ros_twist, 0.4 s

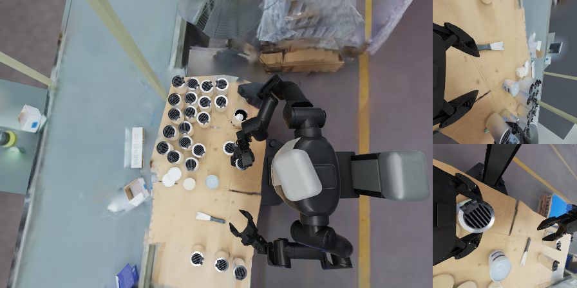R 211 -53 159, -7 51 -85, 99 14 0, 83. L 273 246 140, 58 -56 -59, -58 -79 19, 92. Camera 370 -29 1425, 0 -12 -99, -100 2 0

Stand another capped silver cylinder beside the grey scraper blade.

right_twist: {linear: {x: 0.000, y: 0.000, z: -0.021}, angular: {x: 0.01, y: 0.01, z: 0.02}}
right_gripper: {position: 0.092}
left_twist: {linear: {x: 0.000, y: 0.000, z: 0.000}, angular: {x: 0.00, y: 0.00, z: 0.00}}
left_gripper: {position: 0.092}
